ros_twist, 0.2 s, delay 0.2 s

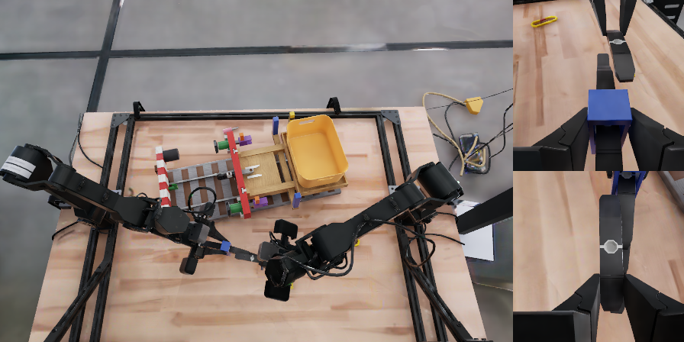R -146 -19 117, 12 59 -80, 98 -18 1, 15. L -108 88 109, -22 -84 -50, -97 25 -1, 25. Camera -315 -10 1017, 43 1 -90, -1 -100 -1

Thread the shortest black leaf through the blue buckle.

right_twist: {linear: {x: 0.019, y: 0.003, z: -0.007}, angular: {x: 0.04, y: 0.00, z: -0.13}}
right_gripper: {position: 0.000}
left_twist: {linear: {x: 0.000, y: 0.000, z: 0.000}, angular: {x: 0.00, y: 0.00, z: 0.00}}
left_gripper: {position: 0.000}
